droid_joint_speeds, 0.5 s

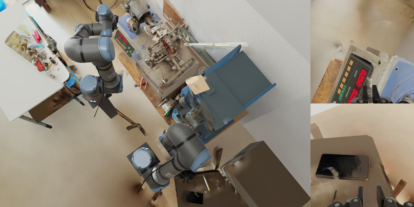R joints -91 -122 -154 -26 56 140, 143 -566 -100, -46 -55 -70, -75 66 -2, 24. L joints -32 -97 -131 -34 84 -59, 376 579 55, 16 7 -98, 88 44 18, 11. Camera 42 -352 1831, 13 17 -98, 80 -59 0

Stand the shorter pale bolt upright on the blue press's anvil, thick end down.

[-0.14, 0.03, -0.01, 0.02, 0.04, 0.00, 0.73, -0.85, 0.31, -0.53, 0.28, 0.85, 0.33, 1.00]
